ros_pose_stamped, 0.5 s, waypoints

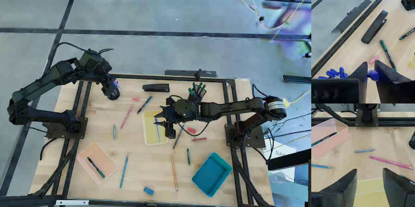R 3 -7 207, 0 86 -51, 100 0 0, 28. L 177 217 279, 38 -52 -76, -81 -59 -1, 8. Camera -298 -6 1039, 42 1 -91, 5 -100 1
right_pose: {position: {x: 0.0025, y: -0.0067, z: 0.2069}, orientation: {x: -0.614, y: -0.613, z: -0.352, w: 0.350}}
right_gripper: {position: 0.0277}
left_pose: {position: {x: 0.1766, y: 0.2170, z: 0.2789}, orientation: {x: 0.836, y: -0.428, z: 0.308, w: 0.153}}
left_gripper: {position: 0.0076}

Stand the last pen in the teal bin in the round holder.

right_pose: {position: {x: 0.0025, y: -0.0067, z: 0.2069}, orientation: {x: -0.615, y: -0.613, z: -0.352, w: 0.350}}
right_gripper: {position: 0.0284}
left_pose: {position: {x: 0.1936, y: 0.3054, z: 0.2860}, orientation: {x: 0.909, y: -0.317, z: 0.259, w: 0.084}}
left_gripper: {position: 0.0000}
